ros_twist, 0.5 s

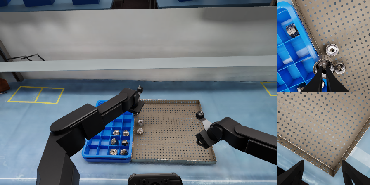R 414 -254 140, 29 16 -94, 50 -86 1, 60. L 603 56 118, 23 -12 -97, -45 -89 0, 6. Camera -20 20 843, 73 2 -68, 0 -100 -3

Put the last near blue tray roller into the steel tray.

right_twist: {linear: {x: 0.000, y: 0.000, z: 0.000}, angular: {x: 0.00, y: 0.00, z: 0.00}}
right_gripper: {position: 0.060}
left_twist: {linear: {x: -0.043, y: -0.095, z: -0.136}, angular: {x: 0.00, y: 0.00, z: -0.36}}
left_gripper: {position: 0.000}
